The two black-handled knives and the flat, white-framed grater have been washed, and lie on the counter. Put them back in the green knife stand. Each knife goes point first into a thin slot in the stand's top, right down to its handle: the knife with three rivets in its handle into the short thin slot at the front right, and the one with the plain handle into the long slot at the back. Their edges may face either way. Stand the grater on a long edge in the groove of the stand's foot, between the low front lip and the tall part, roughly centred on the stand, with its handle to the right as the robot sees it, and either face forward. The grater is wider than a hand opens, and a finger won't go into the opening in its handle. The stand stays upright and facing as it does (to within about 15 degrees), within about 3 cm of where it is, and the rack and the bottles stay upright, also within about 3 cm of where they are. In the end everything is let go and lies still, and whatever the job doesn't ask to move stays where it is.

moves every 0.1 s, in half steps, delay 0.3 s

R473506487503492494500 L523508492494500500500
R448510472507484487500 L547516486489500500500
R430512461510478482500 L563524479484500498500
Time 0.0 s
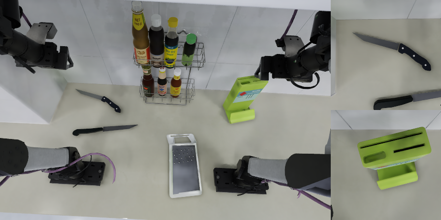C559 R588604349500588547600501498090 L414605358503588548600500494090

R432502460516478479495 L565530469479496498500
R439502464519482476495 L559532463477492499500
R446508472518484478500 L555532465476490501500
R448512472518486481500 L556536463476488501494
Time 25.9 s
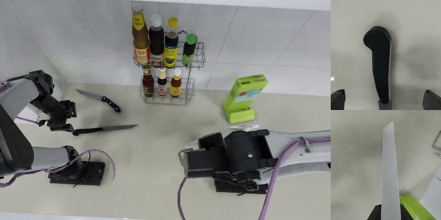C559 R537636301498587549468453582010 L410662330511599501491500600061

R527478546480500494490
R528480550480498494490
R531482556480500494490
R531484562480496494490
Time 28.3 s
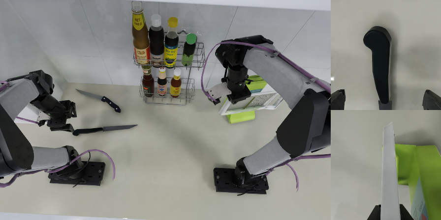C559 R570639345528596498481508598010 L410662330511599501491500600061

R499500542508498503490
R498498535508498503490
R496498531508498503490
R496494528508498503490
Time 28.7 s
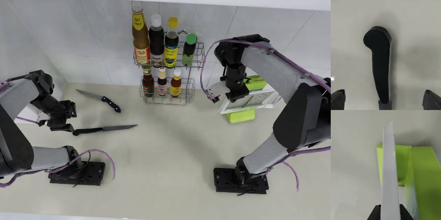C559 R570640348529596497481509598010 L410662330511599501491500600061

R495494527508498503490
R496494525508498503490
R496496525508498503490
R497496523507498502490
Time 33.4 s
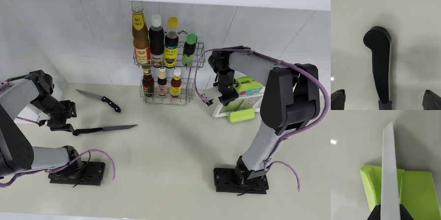C559 R570658354529595490480516597010 L410662330511599501491500600061

R500500500
hold
hold
R499500499499500501524 L497528491
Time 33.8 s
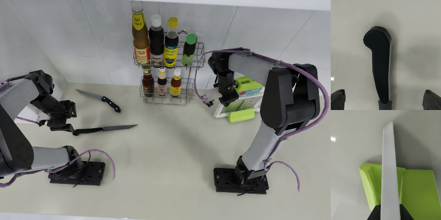C559 R571658354531595491480516597010 L410662330511599501491500600061

R499502499499500501524 L496558484500498500500
R499502499499500501519 L496560482
L497558489
L496550501
L497554500
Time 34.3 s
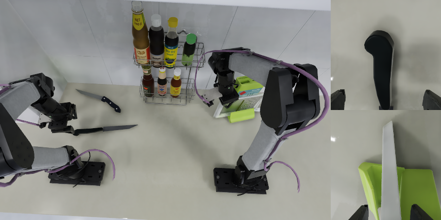C559 R571658354530595491480515597033 L409666329512599500490501599061

L499554499
R497476500 L497552500
R496450501 L499552501
R492428500500502503500 L499540499
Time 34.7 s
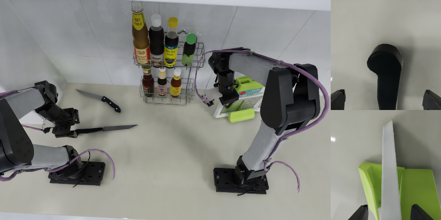C559 R571658354530595491480516597033 L409673328512599501489500599061

R490424490498502504500 L500526497
R478430471495508515500 L500514497
R467434459498514527500 L502512493
R455436452500520538500 L503512489497502500460
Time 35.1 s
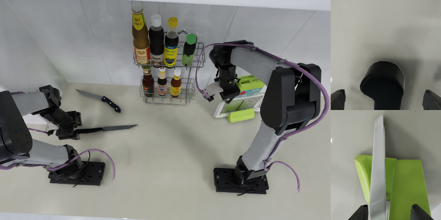C559 R570653357529595493480513597033 L409679328512599501489500599061

R449436452504524545500 L505512487494502500460
R443440455507526548506 L503510489494500500460
R439446459509526550506 L505510490494500500469
R437452460507526551506 L502510490494500500469
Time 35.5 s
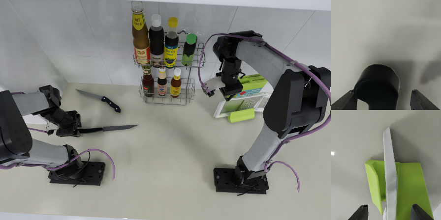C559 R566643354517598492482511598033 L409679329511599503489498599036

R437458460506526553500 L502510490494500500469
R439462464506526553500 L502510490
R437464469507526554500 L505510490
R436462476510526554500 L503484489
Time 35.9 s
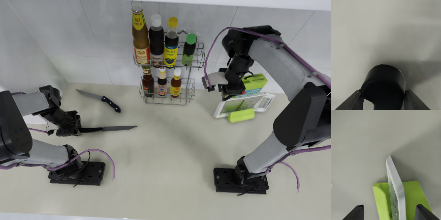C559 R558635349493600497491503600040 L409679329511599503489498599031

R434462480511526555500 L503460489
R434458485511524555506 L502434490
R435458487511524558506 L500416497
R437454491511524558505 L499434499
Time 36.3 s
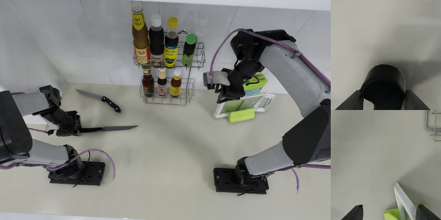C559 R551631344470595501502499600041 L409679328511599502489499599031

R439452491511524558500 L503462489
R441446493512522560500 L506484483493500498490
R445444494511520561500 L503488489
R448438494511520561505 L500488497
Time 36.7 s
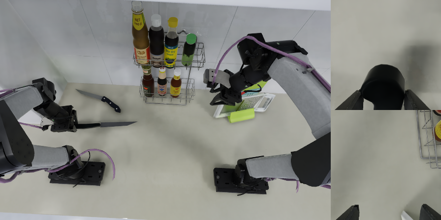C559 R544626341449586510513497599048 L408670329511599503489498599031

R452434496511518561505 L500488500
R459430495511516561500 L499488501
R465426495511514561500 L496490504
R470426495510510560500 L496494504
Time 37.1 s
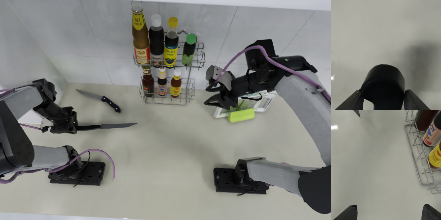C559 R537620338431570519524497597051 L409669327512599500489502599031

R476428492508508555500 L497498503
R480434494507504548500
R485448495508502534500
R487452495506500530507
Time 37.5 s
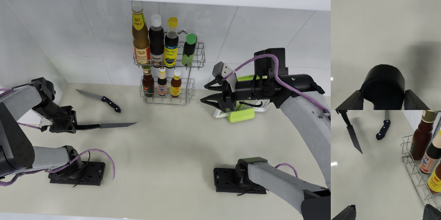C559 R534613336418550528533501594053 L409668328511599500489501599031

R490460495506500527507
R493462493508500526500
R493462493509500524500
R495460491509500524500
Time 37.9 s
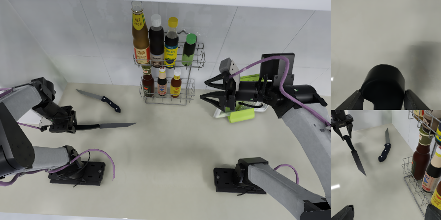C559 R532607336412536531535505593057 L409668328511599500489501599031

R496462493508500523500
R496466496507500519500
R496472496507498513500
R496480496507498510500
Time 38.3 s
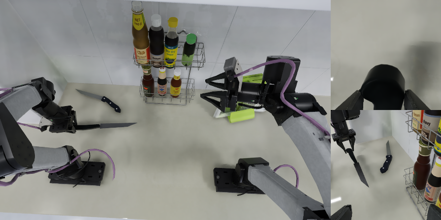C559 R532604335410527533536507593059 L409668328511599500489501599031

R496486496507498507500
R496488496505498506500
R496486496507498504500
R497488494506498503500
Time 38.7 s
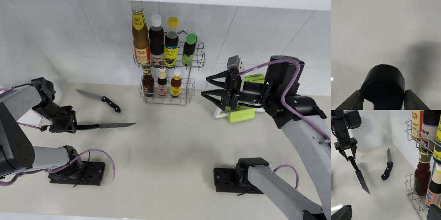C559 R532602335409523534537509593059 L409668328511599500489501599031

R499494496
hold
hold
hold
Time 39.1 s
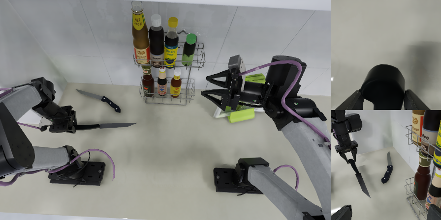C559 R532601334408521534536507593059 L409668328511599500489501599031

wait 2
L514488512511514500490
L529478522521526499490
L543466531531536498490
L549464534534540495490
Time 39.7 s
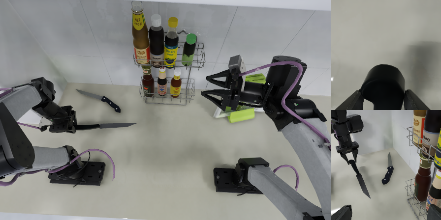C559 R532600334408520534536507593059 L409668328511599500489501599031

L554464531534540492490
L556466530534542492490
L559464530534542492490
L560464531534544492490
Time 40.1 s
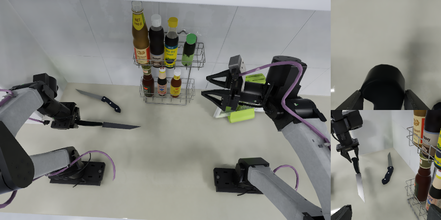C559 R532600334408520534536507593059 L414663332510599513507486599031

L561464530534544492490
L563462531537544493490
L563456534540544493490
L564454536540544493490
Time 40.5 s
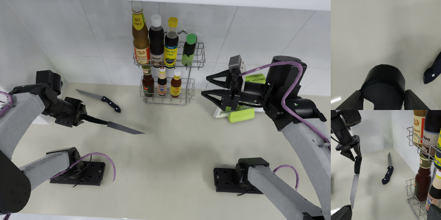C559 R532601334408520534536507593059 L422657336516595525528471592031

L564454536540544493490
L564452536540544493490
L564446536544544491490
L565442537544544491490
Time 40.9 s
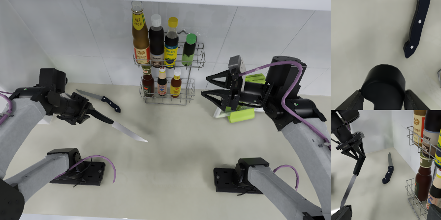C559 R532601334408520533536507593059 L430651339524590536546456577031

L565438537547544491490
L568438537547544491490
L568432537550544491490
L570428536551546490490
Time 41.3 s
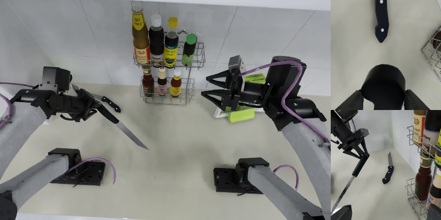C559 R532601334408520533536507593059 L439646342534583544560445558031

L568424534551546490490
L568422532553546489490
L570418530555546489490
L573416527555546489490
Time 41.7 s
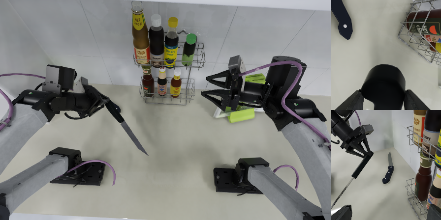C559 R532601334408520533536507593059 L447641345545575548568436535031

L573412525555548489490
L574410523557548487490
L573410522557548487490
L576412519557548487490
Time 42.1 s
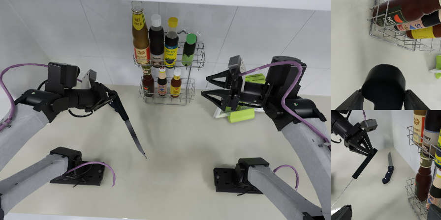C559 R532601334408520533536507593059 L455634347557565550572431509031

L576412513555548489490
L577410512557548487490
L578408509558548486490
L578410506558548486490
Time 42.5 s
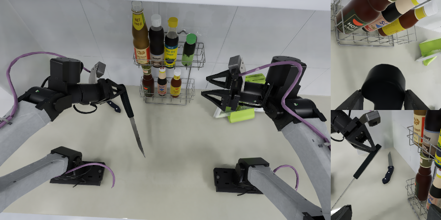C559 R532601334408520533536507593059 L464627348569554548569430481031

L579410502558548486490
L579408499558548486490
L579410497560548485490
L579412494560548485490
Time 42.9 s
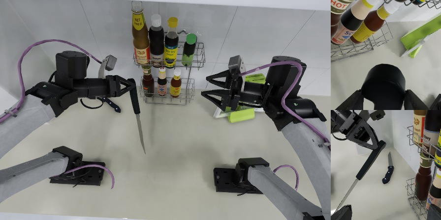C559 R532601334408520533536507593059 L474620349579544542561435454031

L581416490558548483490
L581416487558548483490
L578416484557548482490
L577418482559548480490
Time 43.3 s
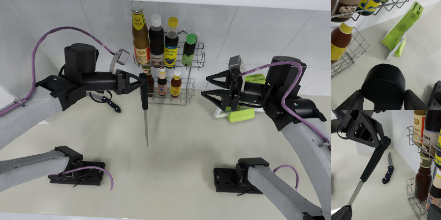C559 R532601334408520533536507593059 L485613349588535531547445431031

L577422480557548479490
L577426477557548479490
L576430472556548478490
L572430471556548478490
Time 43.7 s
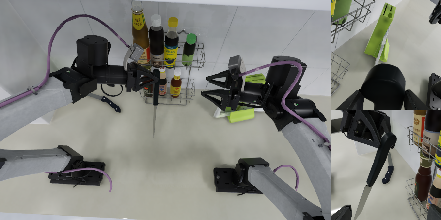C559 R532601334408520533536507593059 L497607348594528518528459413031

L567434469553546477490
L559440469547542477490
L549448470540536478490
L542458474532528481490
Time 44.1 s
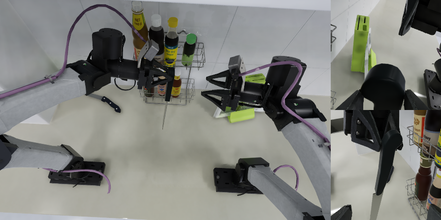C559 R532601334408520533536507593059 L508601345598521502507476403031

L536466480524520485490
L532470484520514486490
L529472487517512486490
L526472489515510486490
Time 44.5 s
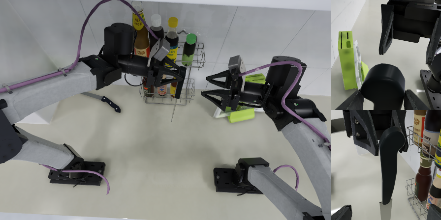C559 R532601334408520533536507593059 L515598342598517490492488401031

L526472492515508486490
L524472494513506488490
L523472495513506488490
L517472498513504488490
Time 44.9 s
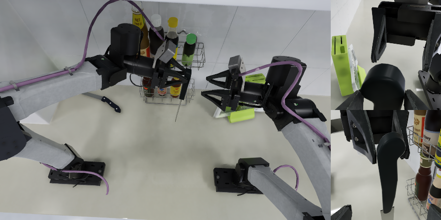C559 R532601334408520533536507593059 L519598341598516487488491401031

L511474500512504489490
L508474500512502489490
L508474500512502489490
L508476500512502489490
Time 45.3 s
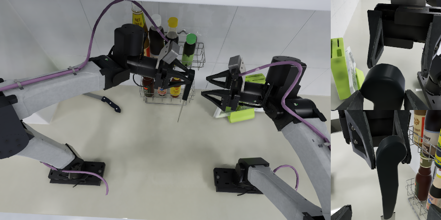C559 R532601334408520533536507593059 L521598340598516486487492401031

L507476499510502490490
L506482500509502492490
L503488500506502495490
L501494499
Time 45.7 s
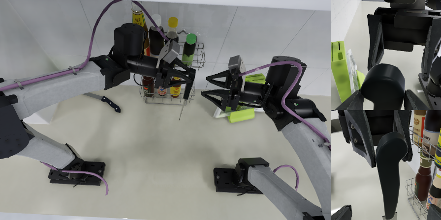C559 R532601334408520534536507593059 L521597340598515486487494401031

hold
hold
hold
hold
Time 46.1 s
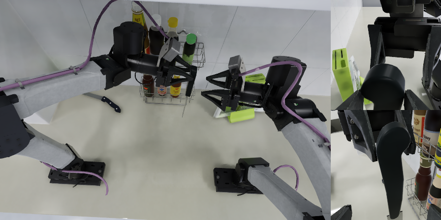C559 R532601334408520534536507593059 L522594340598512486486498401031

hold
hold
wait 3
R483506511504504499500
R471514519509506497500
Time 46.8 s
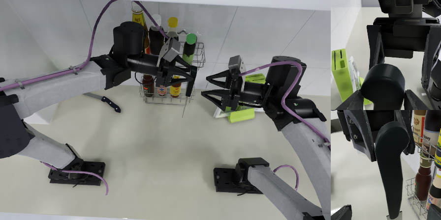C559 R532601334408520534536507593059 L522594340598512485485498401031

R473516520509508497500
R477518525506510500496
R479512528504510502500
R479510525503508500500
R484510521501508501500
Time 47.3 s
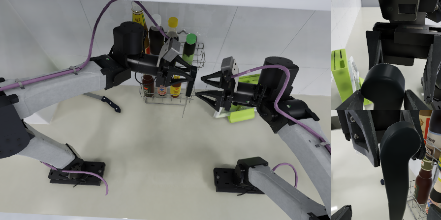C559 R528602335408521534536503593059 L522594340598512485485498401031

R488508517501508501494
R488508514500506503494
R485510514
R484510512
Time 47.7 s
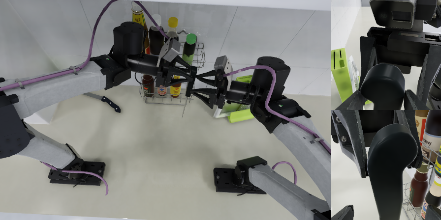C559 R525603338409521537538501593056 L522594340598512485485498401031

R486512511
R491508508
R497508506
R498508504497502500460
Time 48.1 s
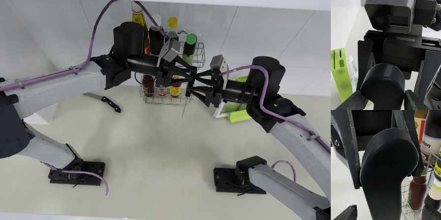C559 R522604339410520538539500592051 L522594340598512485485498401031

R499508501497502500460
R499508501497502500468
R500508503499502501475
R500508503497502500475
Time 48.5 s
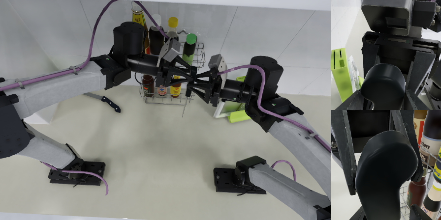C559 R521604340410520538539500592028 L522594340598512485486498401031

R500508503497502500475
R500506503
R500506503
R500506503
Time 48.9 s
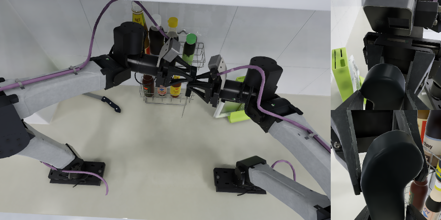C559 R521604340410520538539500592026 L522595340598512486486498401031

R500504503
R500504503
R500504503
R503504503
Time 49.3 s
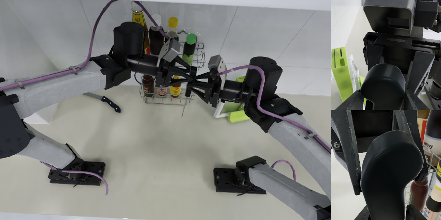C559 R521604340410520538539501592026 L522595340598512485486498401031

R501504501
R501504501 L501498499501500499525
R503504503 L501498499501500499525
R501504501 L500498500500500500522
R500492494 L498504504
R497486491504496504490 L497506506
R497486491504496504490 L497506506
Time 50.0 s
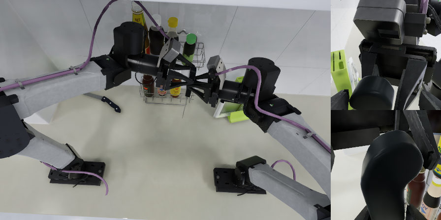C559 R521606341411522540541502591026 L523594339598511484484499401055

R523480484 L467504509
R547472477506500503490 L439500514
R564458492504512502490 L443500510
R561448506503520500490 L460502499
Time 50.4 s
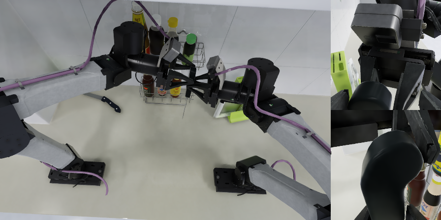C559 R521606341411522540542503591026 L523594339598511484484499401055

R535456508503512500490 L485516490
R535450519503520500490 L493526490497504506500
R540448528501528501490 L495526494
R539446529503528500490 L496526496
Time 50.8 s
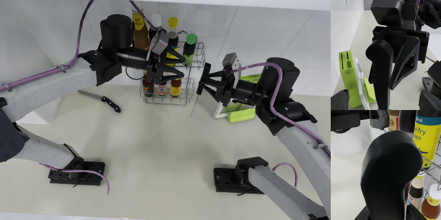C559 R531601342416521549551503586026 L516590342599510486486499401055

R546438537504534502490 L506530503487496501500
R553438541503538503490 L517530512479490498500
R548448537501534501490 L519522518479488495500
R554446543501538501490 L528516526476484492500
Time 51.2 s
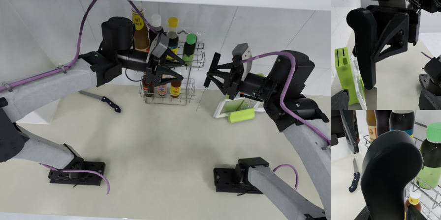C559 R537595346422521559561502579026 L515593341598512485485498401055

R558444544500542503490 L534522534471482492500
R553450538501536501490 L533524532472484494500
R558444538503540503490 L523516528480486494500
R564442541503542503490 L514502520490490495500
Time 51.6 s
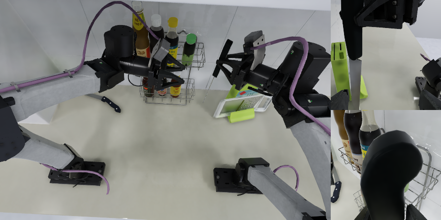C559 R544589351433520572574503568026 L517597342599509487488488402055

R553448535503536503490 L508496514496492496500
R560444537504538502490 L508498512497494497500
R565444537503542503490 L508500512497494497500
R559446533504536502490 L508500512
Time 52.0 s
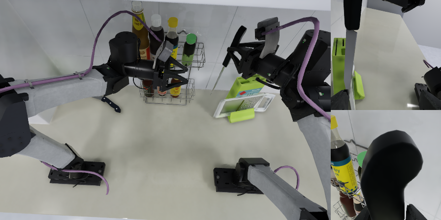C559 R551582357448520583585504553026 L519600344599507490492479403055

R566444534506540503490 L507504510
R571442535506542503490 L504506507
R566444532506540503490 L503504503
R568452532504538502490 L501502501
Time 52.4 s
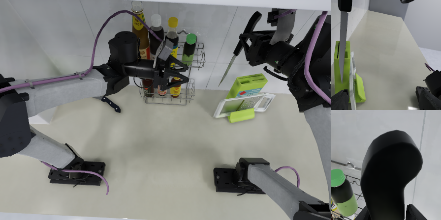C559 R559576362463520591593505537026 L520599345600505492493479403055

R566462526501534501490
R566468523500532500490
R548474515501524499490
R538478511501518499490
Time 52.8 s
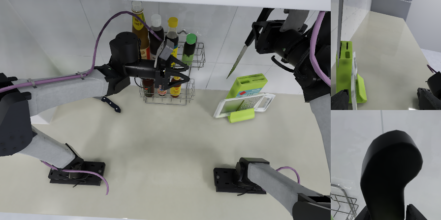C559 R568571367479520596598506520026 L520599345600505493494478403055

R535480508501516499490
R537480510501514499490
R532480508501512499490
R527478508503512497490
